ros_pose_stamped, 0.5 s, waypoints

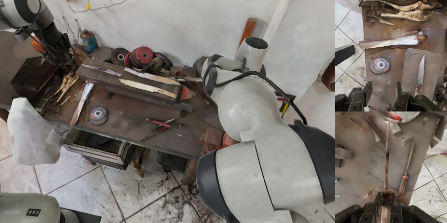R 584 -192 157, 2 3 -100, 19 -98 -3, 18. L 566 478 302, -1 -13 -99, 100 -5 0, 44. Camera 0 -55 957, 53 11 -84, 20 -98 0
right_pose: {position: {x: 0.5840, y: -0.1915, z: 0.1573}, orientation: {x: -0.995, y: -0.096, z: -0.013, w: 0.014}}
right_gripper: {position: 0.0184}
left_pose: {position: {x: 0.5657, y: 0.4783, z: 0.3019}, orientation: {x: 0.725, y: 0.686, z: -0.049, w: 0.045}}
left_gripper: {position: 0.0436}

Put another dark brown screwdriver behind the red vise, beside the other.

right_pose: {position: {x: 0.5951, y: -0.1907, z: 0.0719}, orientation: {x: -1.000, y: 0.003, z: -0.007, w: -0.003}}
right_gripper: {position: 0.0081}
left_pose: {position: {x: 0.5659, y: 0.4784, z: 0.3018}, orientation: {x: 0.724, y: 0.686, z: -0.048, w: 0.045}}
left_gripper: {position: 0.0439}
